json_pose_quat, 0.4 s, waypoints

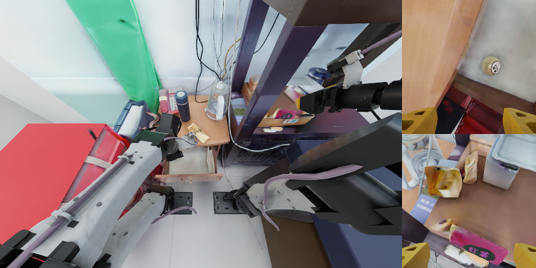R 287 -338 663, 70 30 -64, 40 -92 1, 62. L 221 129 425, 36 4 -93, -87 -35 -35, 47. Camera 0 5 914, 52 0 -85, 0 -100 -1
{"right": {"position": [0.287, -0.338, 0.663], "rotation": [0.083, -0.887, -0.186, -0.414], "gripper": 0.062}, "left": {"position": [0.221, 0.129, 0.425], "rotation": [0.121, -0.810, 0.556, -0.141], "gripper": 0.047}}

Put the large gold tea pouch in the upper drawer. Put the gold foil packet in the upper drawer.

{"right": {"position": [0.323, -0.316, 0.628], "rotation": [0.123, -0.851, -0.280, -0.428], "gripper": 0.063}, "left": {"position": [0.277, 0.105, 0.466], "rotation": [0.111, -0.944, 0.275, -0.144]}}
